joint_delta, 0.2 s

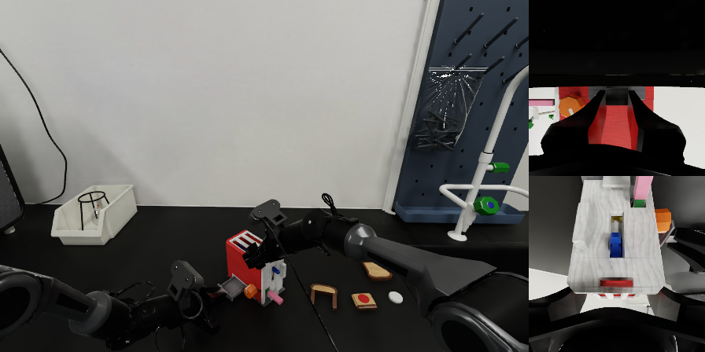R joints 26 124 -100 33 30 -43, 499 -4 120, 53 53 -66, -71 70 -1, 74. L joints -14 123 -53 40 -43 -19, 450 96 27, 67 -66 -35, 70 71 0, 20. Camera -1 -16 531, 92 0 -39, 0 -100 0

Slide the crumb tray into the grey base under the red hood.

R500500500500500500458 L491510474500512488480
